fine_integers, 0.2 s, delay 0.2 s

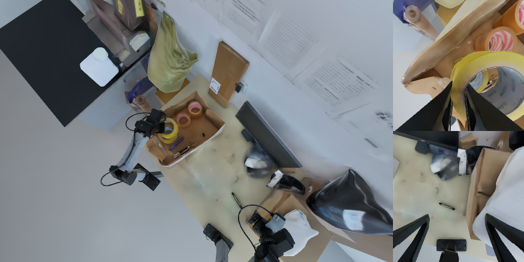R 274 -350 306, 47 1 -88, 3 -100 0, 98. L 319 396 209, 22 14 -97, 56 -83 1, 22. Camera 265 62 1235, 16 13 -98, 61 -79 0
27351,-35011,30592,-30379,-372,-7647,9820,31862,39588,20925,-29139,-8989,-3877,2172

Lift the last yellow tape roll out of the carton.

27343,-35005,30600,-30377,-376,-7649,9820,30844,40285,17785,-29405,-9173,-3354,0
